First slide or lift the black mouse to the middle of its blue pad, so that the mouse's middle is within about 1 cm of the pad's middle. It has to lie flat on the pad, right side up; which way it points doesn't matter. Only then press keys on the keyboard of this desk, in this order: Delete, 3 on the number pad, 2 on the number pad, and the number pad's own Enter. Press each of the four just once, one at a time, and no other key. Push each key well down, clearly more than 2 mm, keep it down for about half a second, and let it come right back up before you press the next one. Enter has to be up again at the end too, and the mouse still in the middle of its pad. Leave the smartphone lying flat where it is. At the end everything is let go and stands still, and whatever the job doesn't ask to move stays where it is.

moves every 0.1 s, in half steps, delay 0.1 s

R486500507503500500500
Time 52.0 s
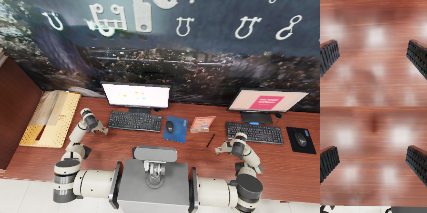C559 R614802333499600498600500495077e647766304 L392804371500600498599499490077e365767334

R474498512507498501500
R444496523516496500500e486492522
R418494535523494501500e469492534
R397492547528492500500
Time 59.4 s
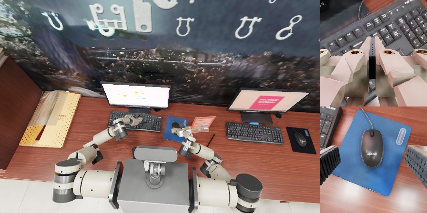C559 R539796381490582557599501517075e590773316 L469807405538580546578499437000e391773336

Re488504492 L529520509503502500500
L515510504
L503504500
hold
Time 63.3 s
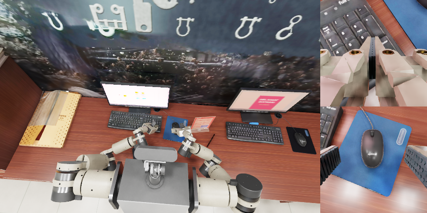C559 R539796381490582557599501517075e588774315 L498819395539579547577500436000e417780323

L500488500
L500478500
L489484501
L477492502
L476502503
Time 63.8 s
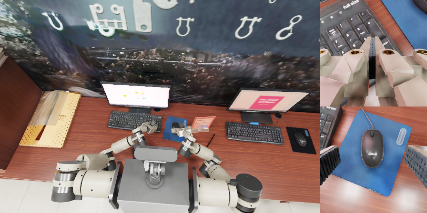C559 R539796381490582557599501517075e588774315 L497816395539579547577500436000e417780324

L482508503
L490512502
L497516500
L500512500
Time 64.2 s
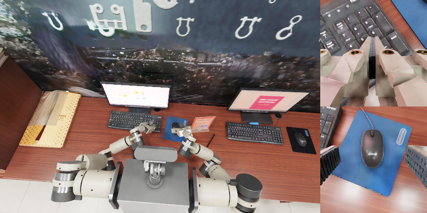C559 R539796381490582557599501517075e588774315 L494818395539579547577500436000e414781324

L500506500
hold
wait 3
L500488500
L500478500
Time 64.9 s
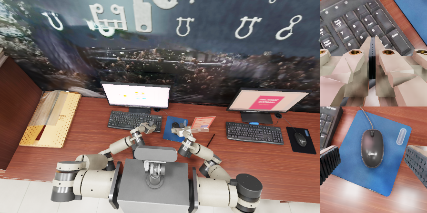C559 R539796381490582557599501517075e588774315 L494819395539579547577500436000e414781323

L522484493
L544494485
L544502485
L536506486
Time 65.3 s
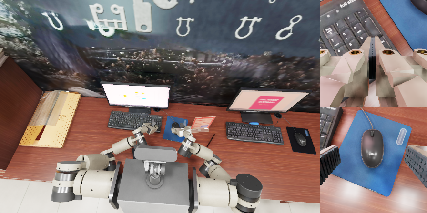C559 R539796381490582557599501517075e588774315 L499817393539579547577500436000e418780323

L518510491
L505514497
L500512500
L500506500
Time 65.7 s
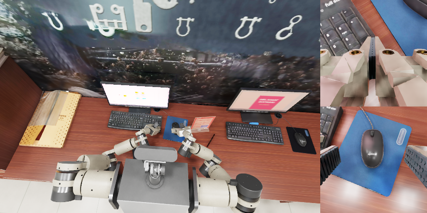C559 R539796381490582557599501517075e588774315 L503819392539579547577500436000e421779322

hold
hold
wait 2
L500488500
L500478500
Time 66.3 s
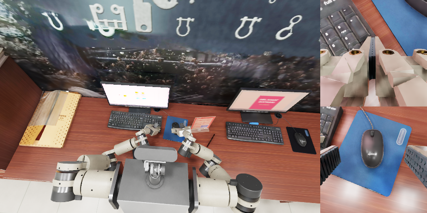C559 R539796381490582557599501517075e588774315 L503819392539579547577500436000e421780322

L500474500
L497472497
L489460485500502500540
L479446475500502500540
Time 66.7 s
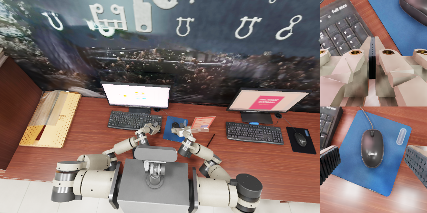C559 R539796381490582557599501517075e588774315 L502813391539579547577500436004e421779323

L473444467501500498540
L471444463501500498540
L478460471500500500534
L486474483500500500522
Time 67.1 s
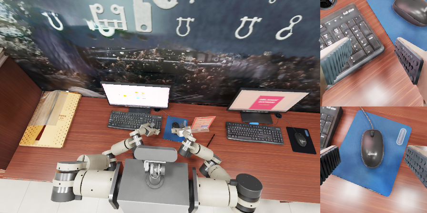C559 R539796381490582557599501517075e588774315 L496802384539579547577500436061e420779323

L494488492500500500508
hold
hold
hold
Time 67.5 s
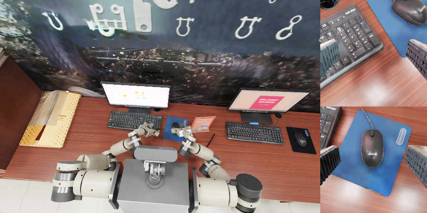C559 R539796381490582557599501517075e588774315 L495800382539579547577500436076e421779323

hold
hold
hold
hold
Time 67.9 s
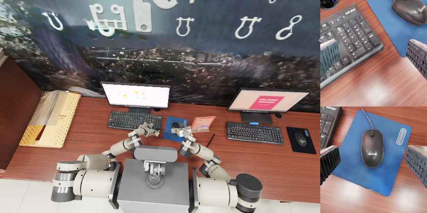C559 R539796381490582557599501517075e588774315 L495800382539579547577500436076e421779323

hold
hold
hold
hold
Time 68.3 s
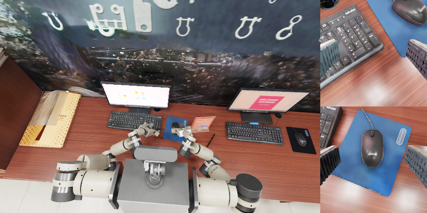C559 R539796381490582557599501517075e588774315 L495799382539579547577500436076e421779323

hold
hold
hold
hold
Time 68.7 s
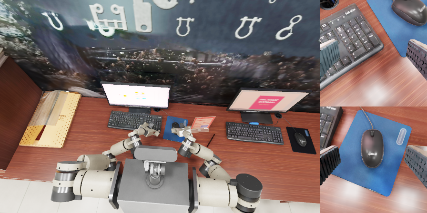C559 R539796381490582557599501517075e588774315 L495799382539579547577500436076e421779323

done
